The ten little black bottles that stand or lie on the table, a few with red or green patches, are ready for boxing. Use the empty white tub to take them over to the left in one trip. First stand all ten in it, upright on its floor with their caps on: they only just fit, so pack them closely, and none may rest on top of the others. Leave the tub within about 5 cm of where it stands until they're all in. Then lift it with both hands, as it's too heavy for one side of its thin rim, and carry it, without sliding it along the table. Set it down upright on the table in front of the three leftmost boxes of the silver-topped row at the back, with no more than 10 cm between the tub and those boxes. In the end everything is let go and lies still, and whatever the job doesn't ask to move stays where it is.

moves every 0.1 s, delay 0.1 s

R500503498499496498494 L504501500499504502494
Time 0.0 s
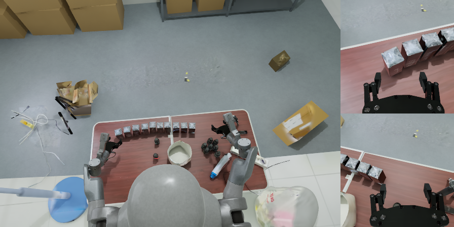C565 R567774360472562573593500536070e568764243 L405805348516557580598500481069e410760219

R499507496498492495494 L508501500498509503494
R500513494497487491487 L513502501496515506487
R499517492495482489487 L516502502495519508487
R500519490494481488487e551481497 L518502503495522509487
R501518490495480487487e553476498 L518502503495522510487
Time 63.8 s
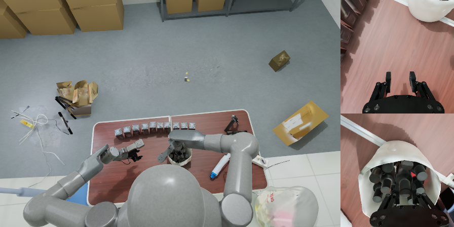C565 R506821329500600500440500580020e571714309 L446807322545586525547500412033e372716252

R500514497
R500507498500500499514
R501503498500500499508
R501502498
R501502498
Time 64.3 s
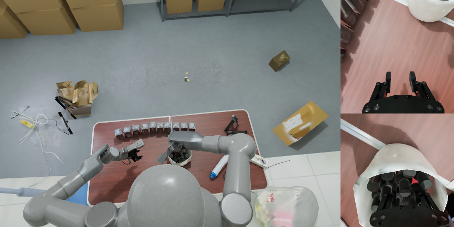C565 R506824328501600500440501580029e570716309 L446807322545586525547500412033e372716252

R502493498 L511500504500500500494
R502484498 L523501508500500500494
R502471500499501502500 L543500513500500499494
R502463500499502505500 L555499517
R505473496495504512500 L564499519
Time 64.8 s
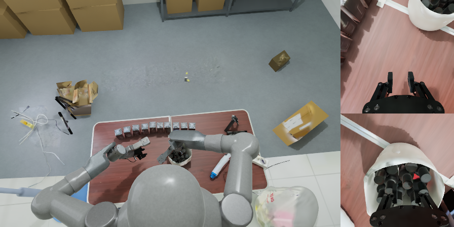C565 R506814327498600498440501580028e576713307 L459808328544587525548501413026e379722261

R507487490491506517500 L565499520
R511497487490507518500 L565499520e544530531
R510499485490507519500e539514470 L565498519e548528529
R510500484490508519500e535515469 L562500517
R510501483489508519500 L558499516
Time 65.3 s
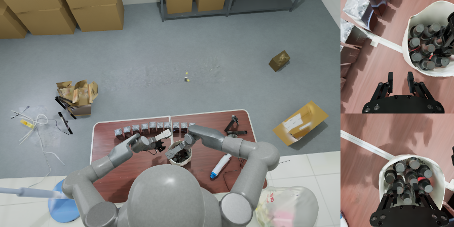C565 R509810322468593483448497586028e592714299 L487809338544586525548501412026e396734276

R511501484489507519500 L543498512
R512502486489507519500 L530497508
R511503487490507517500 L514499505
R510503488491507515500 L506498502
R507502490494505510500
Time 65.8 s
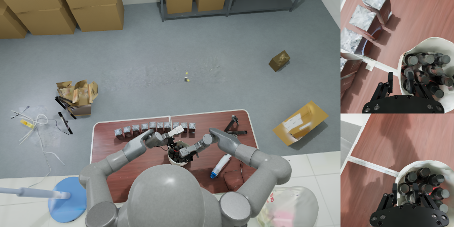C565 R512809314436572472459499591028e603718288 L502809343545586525548500412026e409738283

R506503493496503506500
R502501497498501504500
R503502499 Le499495504
Le499495504
hold
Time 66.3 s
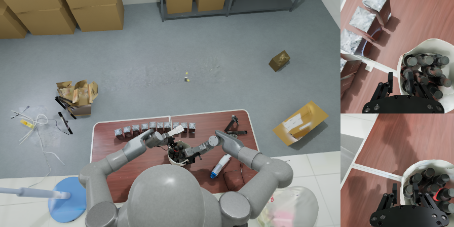C565 R514809312430565471462500593028e605720285 L503808343545586525548500412026e409737284

hold
hold
hold
hold
hold
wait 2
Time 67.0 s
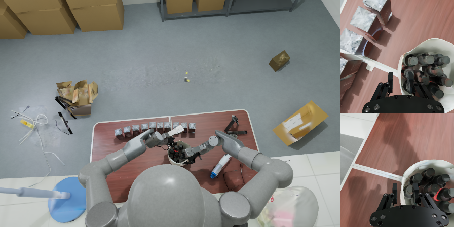C565 R514809312430565471462501593028e605720285 L502808343545586525548500412026e409736284

R500506500 L499507498
R500513500 L499514497
R499518499 L498520497
R499519498 L499521498
R499515498 L501517498
